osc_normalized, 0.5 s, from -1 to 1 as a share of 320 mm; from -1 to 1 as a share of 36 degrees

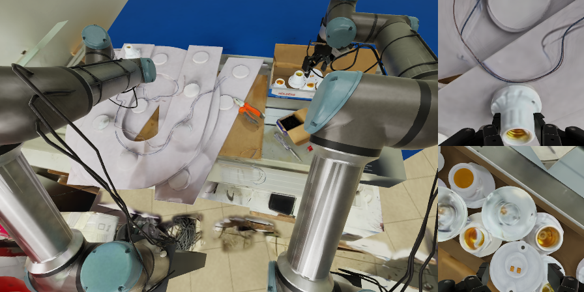R 816 -237 66, -1 0 -100, -54 84 0, 76. L 679 627 95, 27 42 -87, -84 55 0, 45. Camera 78 -7 752, 44 15 -89, 17 -98 -8

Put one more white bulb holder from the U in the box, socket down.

[0.000, 0.000, 0.043, 0.000, 0.000, 0.000, -0.99, 0.000, 0.000, 0.032, 0.000, 0.000, 0.000, 0.89]
